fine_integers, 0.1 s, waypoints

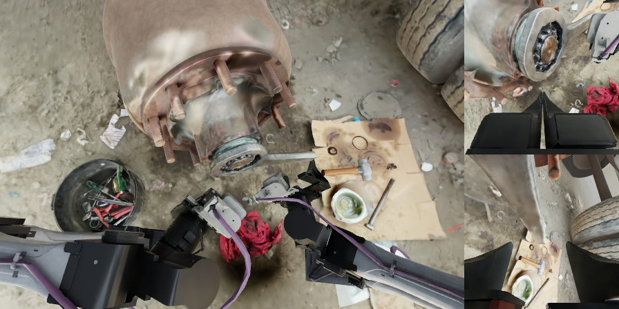R 228 -141 454, 95 17 -24, 30 -62 73, 87. L 132 73 586, 83 -37 -42, -54 -74 -41, 0. Camera 58 -1 1042, 33 7 -94, 9 -99 -4
22846,-14127,45426,19158,10837,16246,8700,13182,7325,58641,-23767,11263,-16711,0

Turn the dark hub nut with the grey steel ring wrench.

22516,-13746,45078,18391,11182,16207,8700,13318,6543,58600,-23149,11509,-16843,0
